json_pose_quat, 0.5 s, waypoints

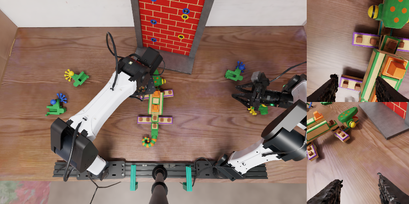R 294 -307 167, 39 81 -44, 83 -52 -21, 39. L 301 76 173, 21 3 -98, 21 -98 2, 38. Camera 0 21 873, 34 1 -94, 0 -100 -1
{"right": {"position": [0.294, -0.307, 0.167], "rotation": [0.330, -0.768, -0.363, -0.412], "gripper": 0.039}, "left": {"position": [0.301, 0.076, 0.173], "rotation": [0.001, -0.989, -0.104, -0.108], "gripper": 0.038}}

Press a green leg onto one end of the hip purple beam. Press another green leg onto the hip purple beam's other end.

{"right": {"position": [0.239, -0.482, 0.144], "rotation": [0.258, -0.877, -0.109, -0.390], "gripper": 0.037}, "left": {"position": [0.264, 0.213, 0.144], "rotation": [0.045, -0.894, -0.367, -0.254], "gripper": 0.037}}
